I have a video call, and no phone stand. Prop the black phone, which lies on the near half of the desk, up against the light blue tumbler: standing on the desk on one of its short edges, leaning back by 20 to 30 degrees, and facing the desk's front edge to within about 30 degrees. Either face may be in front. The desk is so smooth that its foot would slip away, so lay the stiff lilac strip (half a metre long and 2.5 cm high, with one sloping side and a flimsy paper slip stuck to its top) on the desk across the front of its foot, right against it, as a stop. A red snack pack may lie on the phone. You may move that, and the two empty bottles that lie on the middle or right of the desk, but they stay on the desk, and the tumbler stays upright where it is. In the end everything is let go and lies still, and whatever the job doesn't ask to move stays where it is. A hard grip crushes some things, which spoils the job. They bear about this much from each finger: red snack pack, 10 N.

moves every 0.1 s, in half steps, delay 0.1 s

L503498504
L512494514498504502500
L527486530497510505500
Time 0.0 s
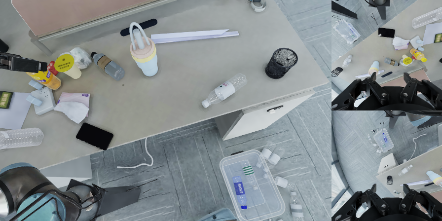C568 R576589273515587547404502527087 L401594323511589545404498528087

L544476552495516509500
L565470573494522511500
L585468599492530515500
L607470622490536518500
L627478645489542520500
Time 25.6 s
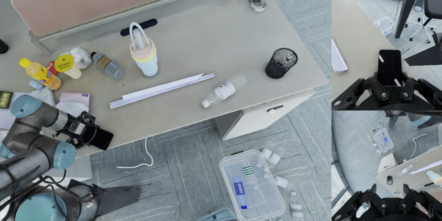C568 R576589273515587547404502527087 L395696297524597491464500407078

L503464504503504508490
L507462507507510517490
L509460509510514525490
L512462510515518530490
L514462510517520534490
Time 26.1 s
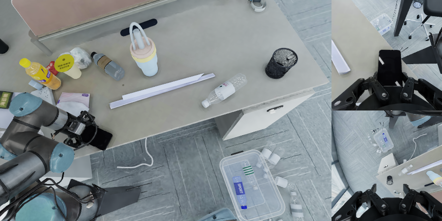C568 R576589273515587547404502527087 L396691297518598492461499408078

L514462512519522536490
L516460512519522536490
L516460512521522535490
L516460512521522535490
L516460512523522535490
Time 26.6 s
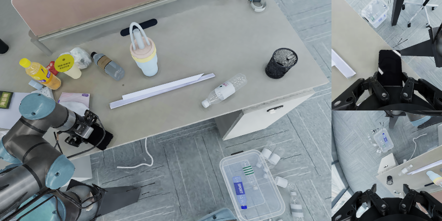C568 R576589273515587547404502527087 L397686298499600500451499413078

L516460512523524535490
L516460512525524533490
L516460512525524533490
L518460511525522533490
L518460511527522532490
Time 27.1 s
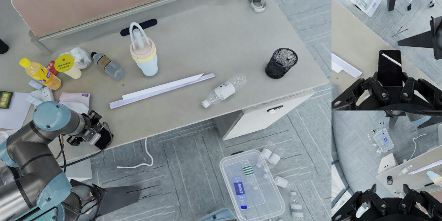C568 R576589273515587547404502527087 L400680300480597514440499420078

L514468510522518523490
L511476508515512516490
L507484507509508509490
L505490503505504503490
L503494504
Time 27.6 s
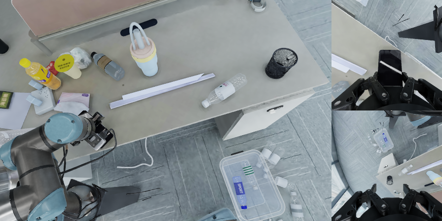C568 R576589273515587547404502527087 L401677301472593524434499425078

L502496502
L502496502
hold
hold
hold
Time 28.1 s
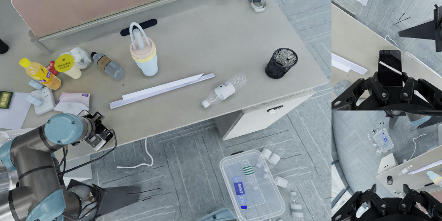C568 R576589273515587547404502527087 L402676301472593525434500425078

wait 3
L505498509502502502490
L526490537509510505490
L558476578520522509490
L597462625530536514490
L638450666541548520490
L674442692550556527490
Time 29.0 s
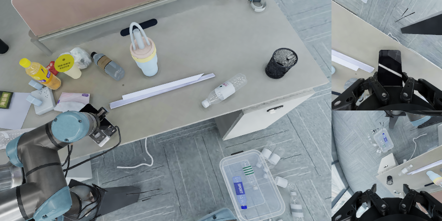C568 R576589273515587547404502527087 L407674309471590533428503430078

L644452654542544522490
L663452660546546525490
L677456658551546529490
L695458657556546534490
L700464648558544536490
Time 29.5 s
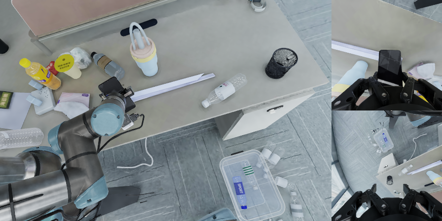C568 R576589273515587547404502527087 L431666335473575560412507452078

L687472626556538536490
L658482596549530531490
L617490566538522525490
L577494539525514517490
L543498520514508510490
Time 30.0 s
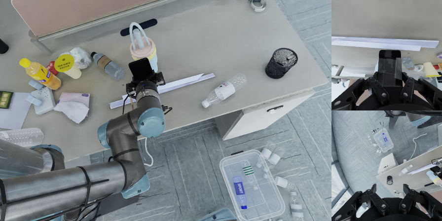C568 R576589273515587547404502527087 L458662353476550583404501471078

L524498511507504505490
L511500504
L506500501
hold
hold
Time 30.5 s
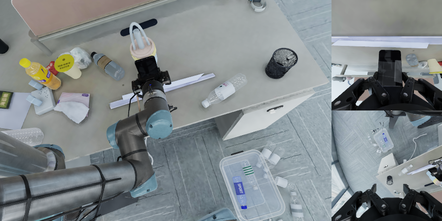C568 R576589273515587547404502527087 L461662355476547585404500473078

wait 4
L497508507496500499490
L496516513491500497490
L494524517487500496490
L495530519485500496490
L496528515487500496490
L496528513490500498490
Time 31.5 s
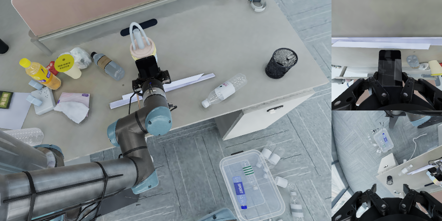C568 R576589273515587547404502527087 L461664356477551583404500473078

L498528510490500498490
L497528509491500497490
L499522506493500497490
L499520504494500499490
L499520504494500499490
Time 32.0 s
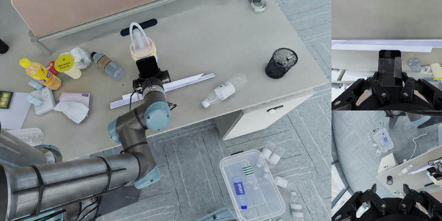C568 R576589273515587547404502527087 L460668358478555581404500473078

L498520502494500499490
L498520502494500499490
L498518502
L498516502496500499490
L498514502496500499490
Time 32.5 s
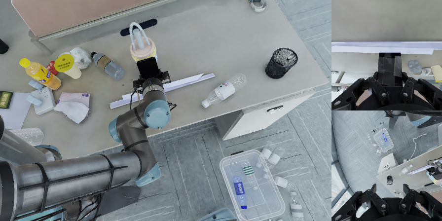C568 R576589273515587547404502527087 L460671358478557579404499473078

L500514502496500499490
L500514502494500499490
L500512502
L500512502
L498510500496500499490
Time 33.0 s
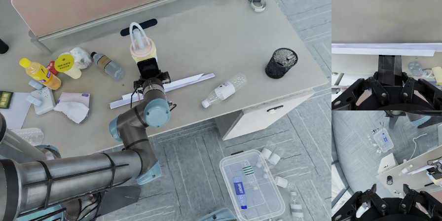C568 R576589273515587547404502527087 L460673358478559578404499473078

L498510500
L498510500496500499490
L500510500494500499490
L500510500494500499490
L500510500493500497490
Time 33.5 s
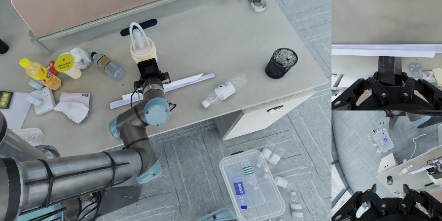C568 R576589273515587547404502527087 L460674358479561577404500473078

L500510500493500497490
L500510498493500497490
L500510498494500499490
L500506500
L500504500
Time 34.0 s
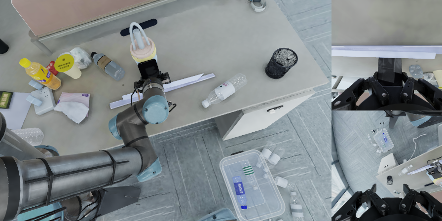C568 R576589273515587547404502527087 L460675358479563575404500473078

hold
hold
hold
hold
L498500500500500498514
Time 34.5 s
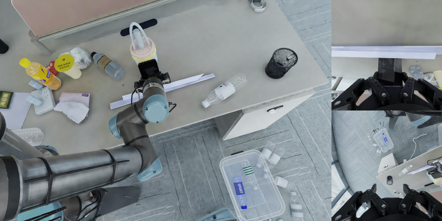C568 R576589273515587547404502527087 L460676358479564574404499473078

L500500500500500498510
L500500500500500498510
L500500500500500500510
L498500500500500500510
hold
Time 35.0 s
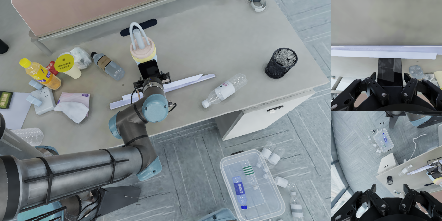C568 R576589273515587547404502527087 L460676358480564574404500473087

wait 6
L503494491
L504488485
L507482479
L508478474
L508474473
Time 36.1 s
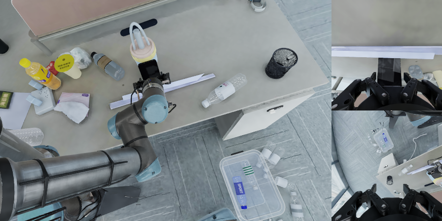C568 R576589273515587547404502527087 L461675357480565574404500473087

L508472471
L508470473
L508468473
L508466474
L507466477
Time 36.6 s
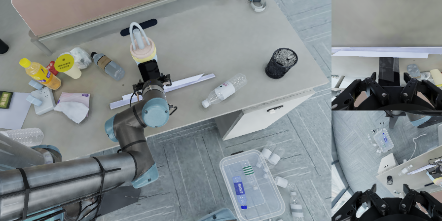C568 R576589273515587547404502527087 L462671353480565574404500473087

L507466477
L507464479
L507464479
L507464479
L509462480
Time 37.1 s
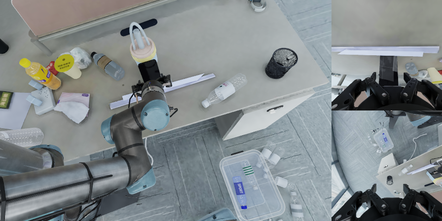C568 R576589273515587547404502527087 L462666349479565574404499473087

L509462480
L509462480
L507462481
L506470485
L504478489
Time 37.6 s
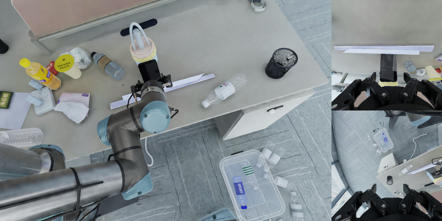C568 R576589273515587547404502527087 L463661346479565574404499473087

L503486493
L504492497
L504496499
L504498499
hold
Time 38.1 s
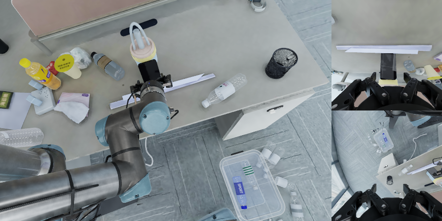C568 R576589273515587547404502527087 L464659345479565574404499473087

hold
hold
hold
hold
hold
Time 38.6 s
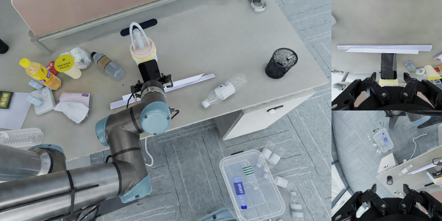C568 R576589273515587547404502527087 L464658345480564574404500473087

hold
hold
hold
hold
hold
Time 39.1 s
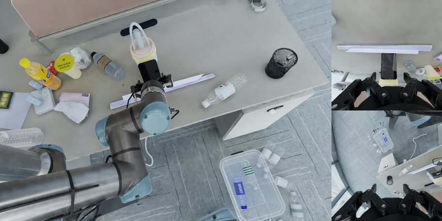C568 R576589273515587547404502527087 L464658345480564574404500473087

done
